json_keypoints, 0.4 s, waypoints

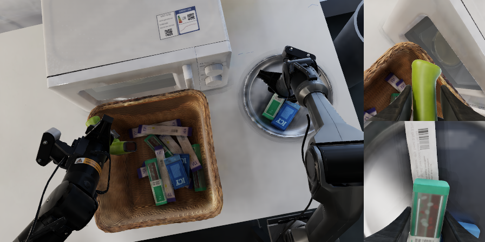R 387 -349 27, 10 -7 -99, -62 -79 0, 34. L 309 116 256, 67 -3 -74, 57 -62 54, 31. Camera 158 -104 889, 22 6 -97, -16 -98 -10
{"right": {"points": [374.8, -340.5, 146.2, 403.2, -328.3, 27.2, 369.9, -370.6, 27.1]}, "left": {"points": [228.4, 118.9, 345.0, 323.7, 99.8, 270.2, 294.7, 131.6, 242.6]}}

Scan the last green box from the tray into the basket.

{"right": {"points": [373.7, -339.4, 171.3, 400.8, -328.7, 52.3, 369.9, -368.0, 52.2]}, "left": {"points": [228.4, 119.0, 345.0, 314.9, 109.5, 261.8, 303.5, 121.9, 251.0]}}
